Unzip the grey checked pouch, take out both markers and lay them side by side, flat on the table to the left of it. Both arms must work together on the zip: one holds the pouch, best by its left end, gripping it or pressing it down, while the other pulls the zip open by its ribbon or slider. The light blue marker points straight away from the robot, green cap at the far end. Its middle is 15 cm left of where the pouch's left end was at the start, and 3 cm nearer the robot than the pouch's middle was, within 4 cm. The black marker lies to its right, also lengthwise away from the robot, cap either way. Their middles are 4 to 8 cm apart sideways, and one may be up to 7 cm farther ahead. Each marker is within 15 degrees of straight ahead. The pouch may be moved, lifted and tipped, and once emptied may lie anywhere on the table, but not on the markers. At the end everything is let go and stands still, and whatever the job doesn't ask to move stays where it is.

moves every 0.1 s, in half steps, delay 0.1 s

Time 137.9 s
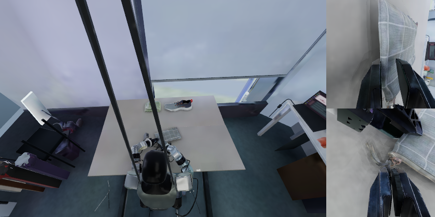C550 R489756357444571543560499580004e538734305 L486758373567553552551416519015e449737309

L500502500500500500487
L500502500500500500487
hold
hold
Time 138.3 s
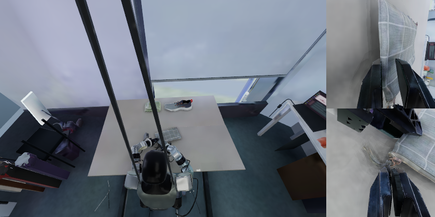C550 R489756357444571543560498580004e538734305 L486758373567552552551416518014e450737309

hold
hold
R523506500500508504497
R550512504502518507497
R573514510502526507497
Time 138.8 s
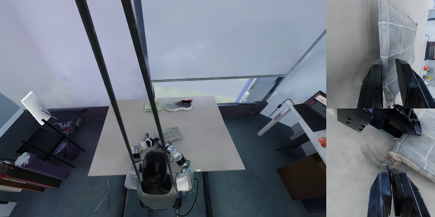C550 R490756357443569544561499579004e539735304 L486758373568552552551416518014e450737309

R586516517501530503497 L496500500
R590516521500528500497 L493500502
R593514524500528500497 L493500502
R570514518500520500497 L495500502
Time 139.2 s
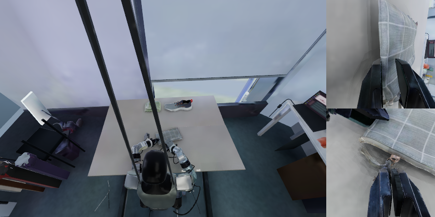C550 R502757359447566554572500570004e543736298 L487758373568552551551416518014e450737309

R571514520499522502497 L495500502
R580514521500524500497 L495500502
R570514518500522500497 L495500502
R574512519500522500497
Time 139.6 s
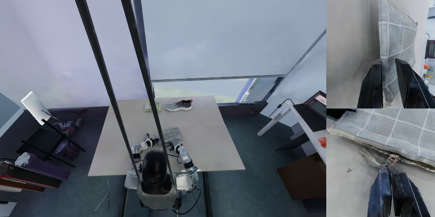C550 R513758363451564560578501562004e546736295 L487758373568552551551416518014e450737309

R580514521500522500497
R573512516501520498497
R569512515501520498497
R563512513501518498497
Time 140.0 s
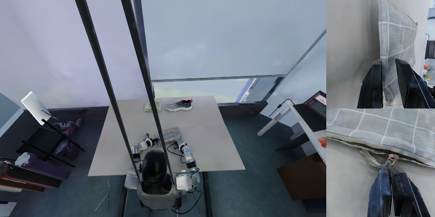C550 R522759366456562565584502555004e548735294 L487758373568552552551416518014e450737309

R563512513499518497497
R556510510499516497497
R548510507498512499497
R543508505496508499497
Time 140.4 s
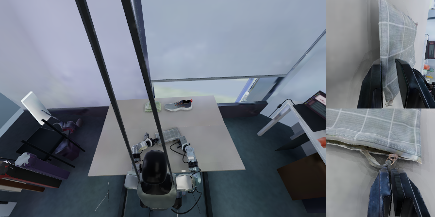C550 R529760369460560569587502549004e549735293 L486758373568552552551416518014e450737309

R539508504497506497497
R535508502497506497497
R533506504497504497497
R533506504497504497497
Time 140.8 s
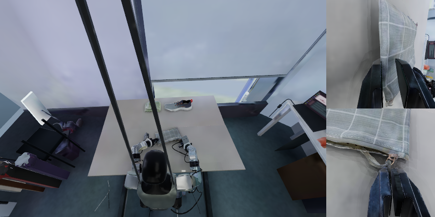C550 R533760370461560569588502548004e550734294 L486758373568552552551416518014e450737309

R531506503497506497497
R525506501497506497497
R520506499497506497497
R518504498
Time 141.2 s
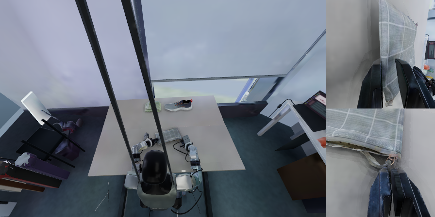C550 R535760371461561569588502548004e551733294 L486758373568552552551416518014e450737309

R516504497
R516504497
R516504497
R516504497
R513504499
R513504499
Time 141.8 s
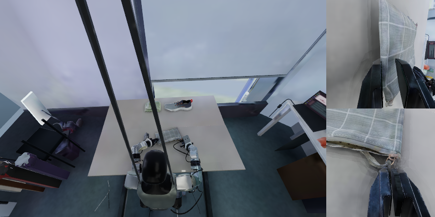C550 R536760371461561569588503548004e551733294 L486758373568552552551416518014e450737309

R511504500
R511504500499502497523
R511504500499502497523
R496500499500498500516
R484494503503494503500 L503500497
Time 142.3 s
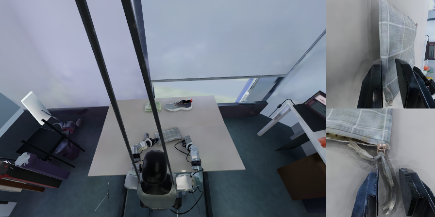C550 R540762370466563569590501544025e552733294 L486758373567552552551416518014e449737309

R485494501503496503500 L503500497
R489496502 L503500497
R491498501 L503500497
R500486489501484503500 L478496483514498503490
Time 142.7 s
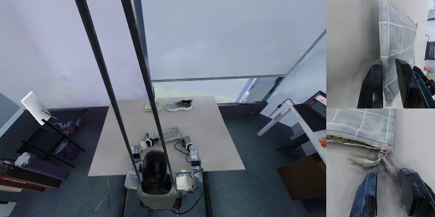C550 R538761370464562570589501545026e552732294 L486758373567552552551416518014e449737308

R506470479505470504500 L452490467528496504490
R510472480503472503500 L453486472530496505490
R505470476504472506500 L452476474535496504490
R503466474504468508500 L449474470540496502490
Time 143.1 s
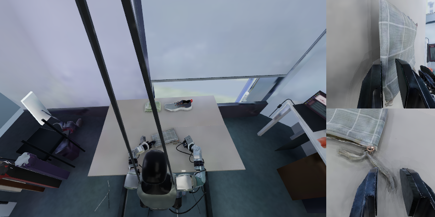C550 R539758367454561564582501558026e556730293 L479759368564548560553416511014e445740299

R506468477504474506500 L455474477536496501490
R494472476504474506500 L453468478540496502490
R481472472504470506500 L448466474542496501490
R485476477505474504500 L453470476536496501490
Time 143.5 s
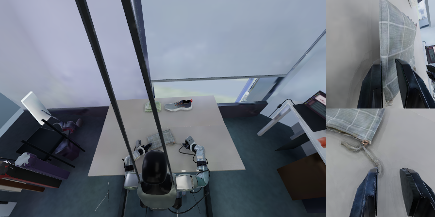C550 R538753363441558556570502571026e559727292 L469758362561538570555417497014e441741289

R477478476505472504500 L453466478540494502490
R469484474504468506500 L446466474544494501490
R474488478503472503500 L449472477537494503490
R487492489503486503500 L473468492540498508490
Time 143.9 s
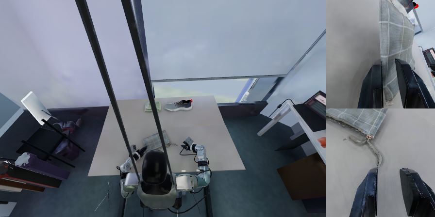C550 R533750359430555546556501583026e560726292 L460756357557525578557420484013e437740277

R498494499 L494466498544500514490
R502494501 L500470496549500518490
R504496501 L504472495548500520490
R504496501 L502472494548500520490
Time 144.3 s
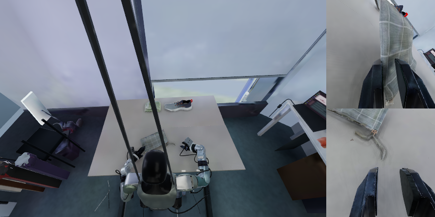C550 R532749358428555543552501586026e560725292 L458752356555511583564430467012e438740273

R504496501 L503476492547498522490
R504498501 L501478498538500518490
R504498501 L498480506529500515490
L497480509521502512490
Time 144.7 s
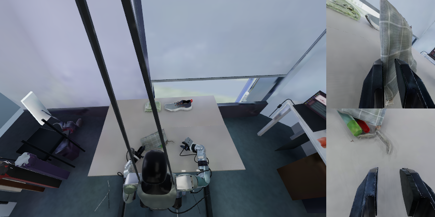C550 R532749358428554543552501585026e560725292 L458748356553496585571448453012e441741272

L494480511519502511490
L494482511517502511490
L492482510517502511490
L491482512514502509490
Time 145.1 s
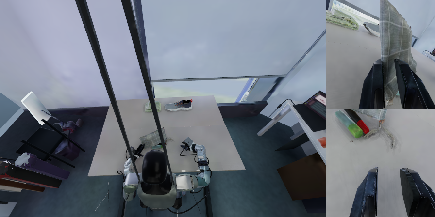C550 R532749358428554544552501585026e560725292 L457745359553491584574457448011e441741275

L490484515509502510490
L492486516505500508490
L493490514504500506490
L493492512
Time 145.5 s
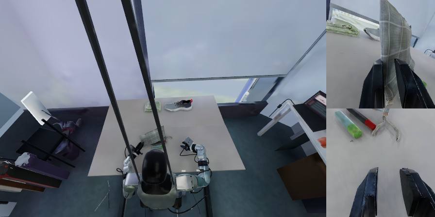C550 R532749358428554544552501585026e560725292 L456742362554489584576464446011e440741278

L491492512502502505490
L492492510
L492492510502502505490
L495494507
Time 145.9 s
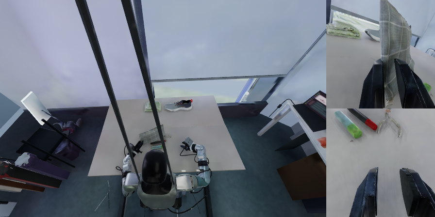C550 R532749358428554544552501585026e560725292 L454741365554489583577466446011e439741280

L497496503
hold
hold
hold
hold
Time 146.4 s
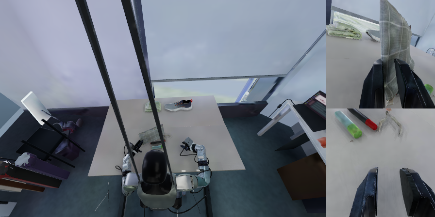C550 R532749358428554544552501585026e560725292 L454740365554489583577467446011e438741281

hold
hold
hold
hold
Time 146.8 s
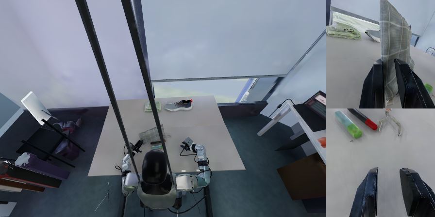C550 R532749358428554544552501585026e560725292 L454740365555489583577467445011e438741281

L508506518486496493490
L519512535471494485490
L528514545461492479490
L535516545457494478490
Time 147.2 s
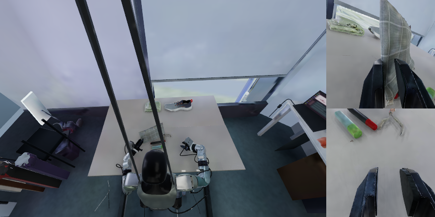C550 R532749358428554544552501585026e560725292 L455742369552496586577459451011e438741284

L535518545455494477490
L535518543453494476490
L534520540453494476490
L532524542453494476490
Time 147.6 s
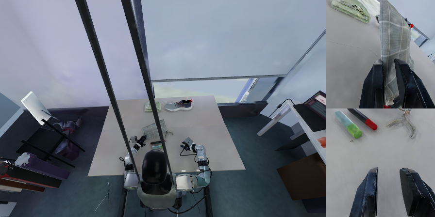C550 R532749358428554544552501585026e560725292 L460744378548512587573440468011e440741292

L530530539453494476490
L530534539453494476490
L524526522470496484490
L521528518473496486490
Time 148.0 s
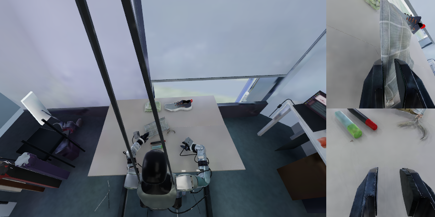C550 R532749358428554544552501585026e560725292 L464748385546528584566426489011e445739303

L520526516475496487490
L522522521473498486490
L517516511480500490490
L515516506484500492490
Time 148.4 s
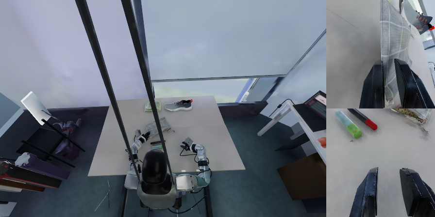C550 R532749358428554544552501585026e560725292 L466752389545537581561421502011e447737308

L515516506486500493490
L515520506484500492490
L515520506483500494490
L514522503483500494490
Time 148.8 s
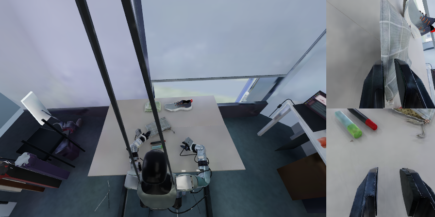C550 R532749358428554544552501585026e560725292 L467753390546540579556418508011e448735311

L514524503482500496490
L513524500486502497490
L510520497489502500524
L508516495492502504524
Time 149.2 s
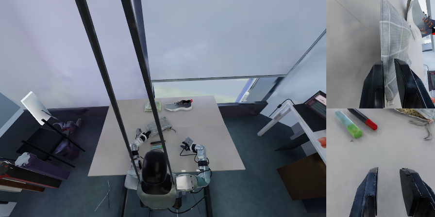C550 R532749358428554544552501585026e560725292 L468755392547543577553416515013e449734313

L510506497497502503518
L511496500
L510494502
L510494502
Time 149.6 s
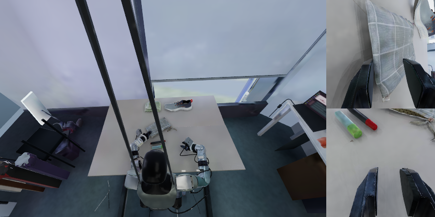C550 R532749358428554544552501585026e560725292 L467757391546546576554418518033e449734313

L510494502
L506494502
L504494501
L504496501
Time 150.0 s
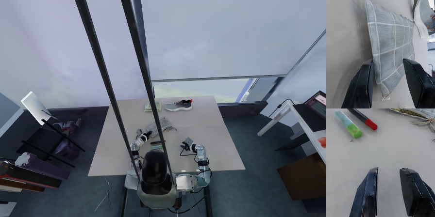C550 R532749358428554544552501585026e560725292 L468757391546546576554418517033e449734313

L502496501
hold
hold
hold
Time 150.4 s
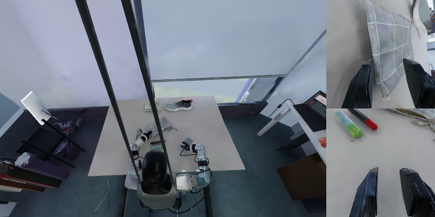C550 R532749358428554544552501585026e560725292 L469757391546546576554418517033e449734313

hold
L490494492506514507500
L478488483512528515500
L472488477514538520500
L474496473513540522500
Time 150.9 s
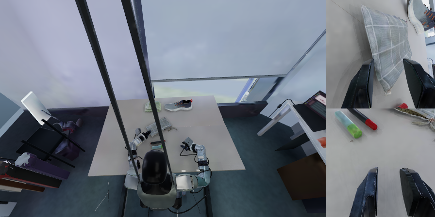C550 R532749358428554544552501585026e560725292 L466754390551544574559420506033e444732313

L477498470513540522500
L474494471513540522500
L481492465513540522500
L487496461513538522500
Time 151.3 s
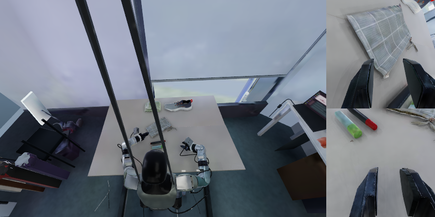C550 R532749358428554544552501585026e560725292 L462752385563544564568429483033e435728314

L502498460515538523500
L511500464517538523500
L518502468517538523505
L519504471517536523505
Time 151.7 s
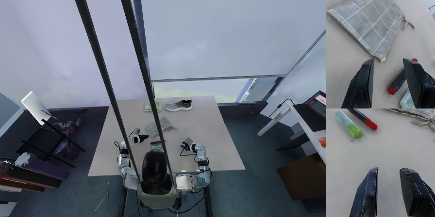C550 R532749358428554544552501585026e560725292 L464751379571548551569440460034e429725312

L519506471517536523500
L520502473520536522500
L518502475520536522500
L519500477521536523500
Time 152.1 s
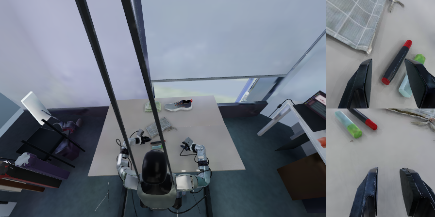C550 R532749358428554544552501585026e560725292 L469752373576552538563453439037e427723312

L519500477521536525500
L519500477521536525500
L519500477521534525500
L517502477521534523500
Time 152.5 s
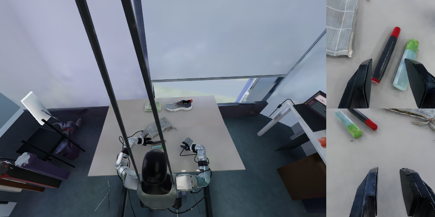C550 R532749358428554544552501585026e560725292 L475752367577558526551468420037e427721313

L519500477520536522500
L518500481521536523500
L508500490515522516500
L503502492514518514500
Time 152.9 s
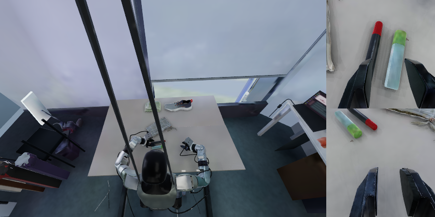C550 R532749358428554544552501585026e560725292 L480752362574565514534482408037e427719315

L504498495512516513500
L506496496514518514500
L500496500511510510500
L497498501510508508500
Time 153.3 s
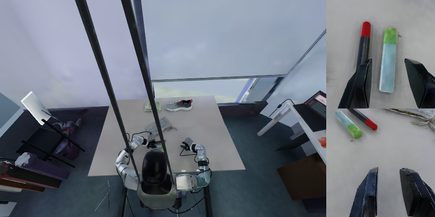C550 R532749358428554544552501585026e560725292 L482753359571570509522489403037e427718316

L499496504510508508500
L501496503512512509500
L501496503512512509500
L501496503512510509500
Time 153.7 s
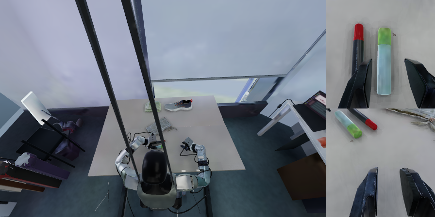C550 R532749358428554544552501585026e560725292 L484753357569573505514494401037e427717317

L497494508509504505500
L494494511508500503500
L491494514
L490494515504496501500
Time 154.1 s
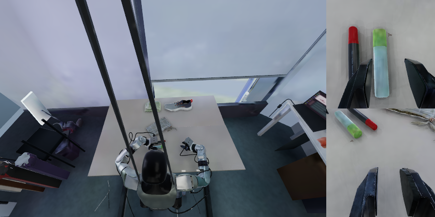C550 R532749358428554544552501585026e560725292 L485753356567574504509497400037e428717317

L490494515504494501500
L489494517504494501500
L491494514504494500500
L494498511
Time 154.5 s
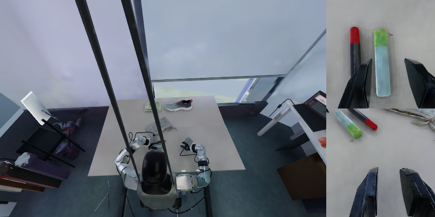C550 R532749358428554544552501585026e560725292 L485753356566575505509498400037e428717317

L496498505
hold
hold
hold
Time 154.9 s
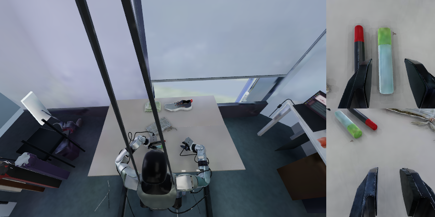C550 R532749358428554544552501585026e560725292 L484752357566575506511499401037e428717317

hold
L516522504500498500500
L531544507500496500500
L525556507
L508554503
L497536501
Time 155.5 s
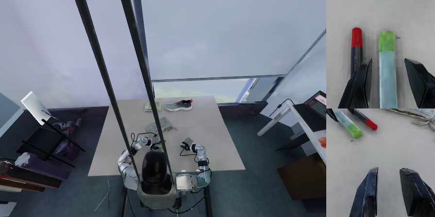C550 R532749358428554544552501585026e560725292 L488759358567574508513499401037e431720318

L501522498
L501510498499502502470
L503506497497502501470
L503504497498502499482
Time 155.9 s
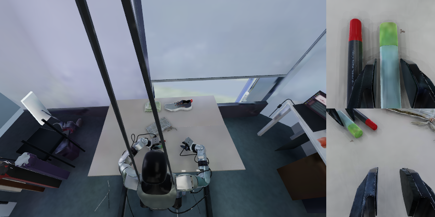C550 R532749358428554544552501585026e560725292 L487762359566574508513499401024e431721317

L503504497500500500486
L501504496500500500486
L501502496499500502486
L501460496
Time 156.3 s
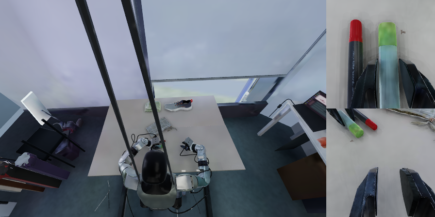C550 R532749358428554544552501585026e560725292 L488762359566574508513500401023e431721318

L500420496
L501428496
L505458498
L505488498
